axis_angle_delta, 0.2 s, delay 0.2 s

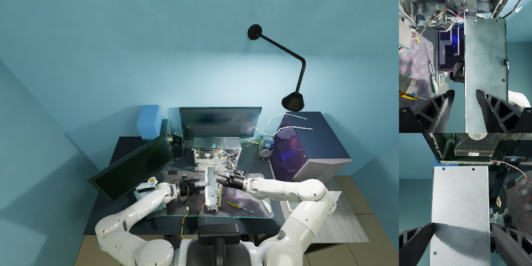R 420 -45 219, 34 94 0, 0 0 -100, 71. L 383 8 185, 17 -98 0, 0 0 100, 30. Camera -50 56 1165, 65 -1 -76, -3 -100 -1

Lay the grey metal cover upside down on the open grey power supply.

right position: 0.0 0.0 0.0; gripper: 2.9
left position: -0.4 2.7 -0.1; rotation: 0.95 0.20 0.25 0.2; gripper: 3.0
